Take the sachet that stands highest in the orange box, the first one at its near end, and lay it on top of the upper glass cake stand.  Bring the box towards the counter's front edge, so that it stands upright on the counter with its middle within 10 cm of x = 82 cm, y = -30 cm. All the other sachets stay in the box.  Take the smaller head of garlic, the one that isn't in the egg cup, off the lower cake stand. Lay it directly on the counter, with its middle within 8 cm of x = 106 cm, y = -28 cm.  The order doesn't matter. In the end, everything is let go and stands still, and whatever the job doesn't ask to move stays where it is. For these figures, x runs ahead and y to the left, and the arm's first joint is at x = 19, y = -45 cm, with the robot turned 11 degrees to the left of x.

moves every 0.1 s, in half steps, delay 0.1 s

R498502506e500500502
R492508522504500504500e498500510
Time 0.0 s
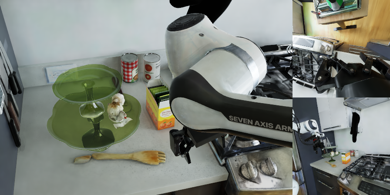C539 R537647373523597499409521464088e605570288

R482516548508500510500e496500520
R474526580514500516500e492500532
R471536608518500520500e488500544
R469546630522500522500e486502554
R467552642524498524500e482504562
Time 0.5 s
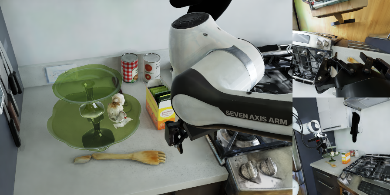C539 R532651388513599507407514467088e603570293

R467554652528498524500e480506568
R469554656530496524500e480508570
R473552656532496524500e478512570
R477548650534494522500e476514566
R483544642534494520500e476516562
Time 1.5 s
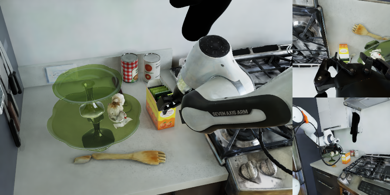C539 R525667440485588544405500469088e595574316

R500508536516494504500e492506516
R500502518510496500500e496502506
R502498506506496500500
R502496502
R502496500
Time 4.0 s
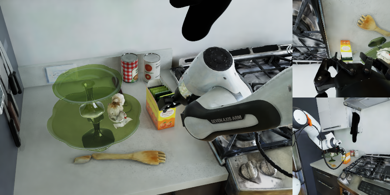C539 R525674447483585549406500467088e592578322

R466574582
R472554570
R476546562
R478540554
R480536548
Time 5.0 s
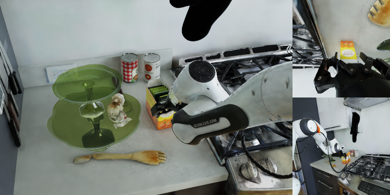C539 R520689458483585550406501466088e584587335

R486524534
R488522532
R488518528
R490514524
R490510522
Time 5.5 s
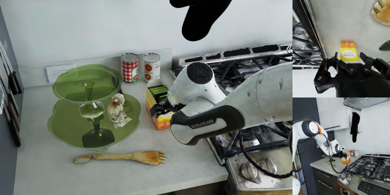C539 R520691460484585550406502466088e583589337

R490508520
R492508520
R492508518
R492508512
R492506506
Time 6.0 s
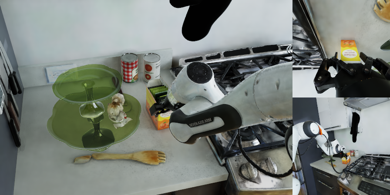C539 R519692463483585550406500467088e582590339

R494502500
R498498496
R500496496
R502496496
R502498496
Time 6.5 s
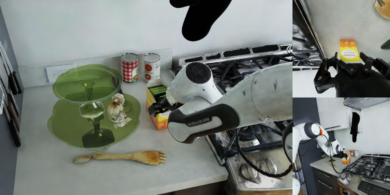C539 R518692463482585550406500467088e582591340

R504498496
R504498496
R502498496
R502498496
R502498496
R502498496500502498460
R502498496500502498460
R502498494500502498460
R502500494500502498460
R502500494500502498460
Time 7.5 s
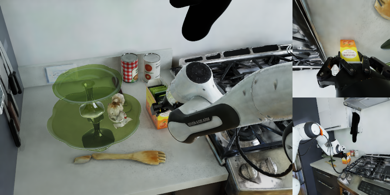C539 R518692463482585550406500467067e582591340

R504500496500502498460
R504500496500502500460
R504500496
R504500498
hold
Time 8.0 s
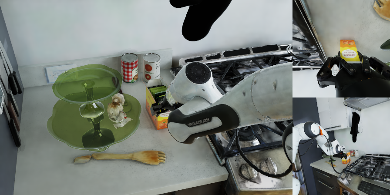C539 R518692463482585550406500467067e582591339

hold
R506480488
R512462476500498500490
R524462450500494500490
R534468428500492500490
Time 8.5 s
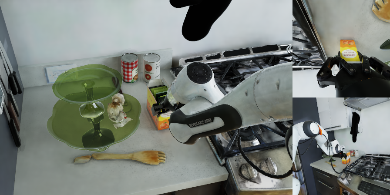C539 R520690460482585550405500468067e583588336

R540478414500490498490
R539484406502486500490
R539486406502484500490
R539488408504484502490
R539486408504484502490
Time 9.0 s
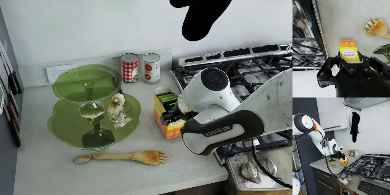C539 R527689444482586548407500464067e590580327

R539484410504484502490
R539482412504484502490
R540480414506484502490
R538478418506486504490
R536478426506486504490
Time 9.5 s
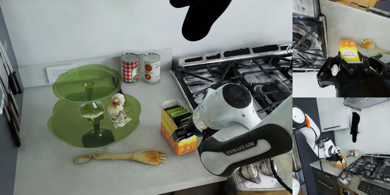C539 R535690427478586546410500457067e597574316

R528478444506488502490
R522486460506490502490
R514492474506492502490
R510498482506492502490
R504500488506494502490
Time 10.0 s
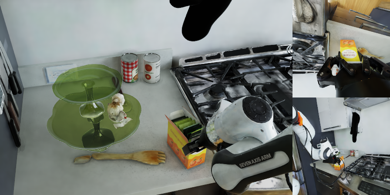C539 R541691416477587544411499454067e601571308

R498496494506494502490
R496498494504494502490
R496500494504494502490
R498504492504494500490
R500506492504494500490
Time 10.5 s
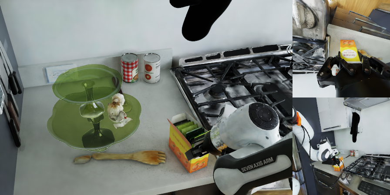C539 R542692414475586545412499453067e602571306

R500506496
R498504498
R498502502
R498502504
R496502504
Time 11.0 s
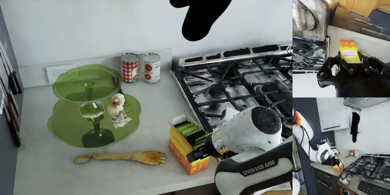C539 R542692412475586545412499452067e602571306

R496502506
R496502506
R496502504
R496502504
R496502504
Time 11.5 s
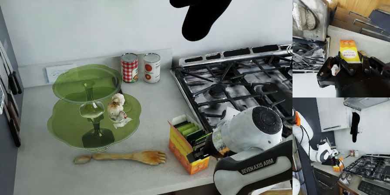C539 R542692413474585545413500451067e602571306

R496502504
R496502504
R496502504
R496502504
R498502504
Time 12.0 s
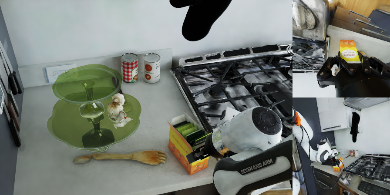C539 R542692413474585545413500451067e602571306

R498502504498500500521
R498500504498500500521
R498500504498500500521
R500498504500500500515
R502494506500502500506
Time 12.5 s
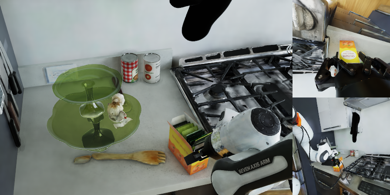C539 R541693412474586545413500450088e601571307

R502492506
R504492504
R504494502
R506498500
R506498498
